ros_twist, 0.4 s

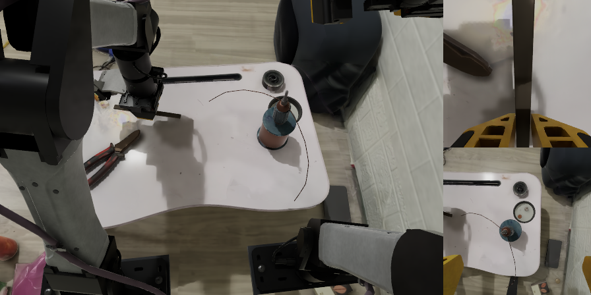R 273 -212 376, 49 3 -87, 3 -100 -1, 94. L 349 104 55, -1 0 -100, 97 -25 -1, 10. Camera -28 9 646, 42 -8 -91, -10 -99 4

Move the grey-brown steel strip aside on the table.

right_twist: {linear: {x: 0.000, y: 0.000, z: 0.000}, angular: {x: 0.00, y: 0.00, z: 0.00}}
right_gripper: {position: 0.094}
left_twist: {linear: {x: 0.046, y: 0.048, z: -0.013}, angular: {x: 0.00, y: 0.01, z: 0.68}}
left_gripper: {position: 0.000}
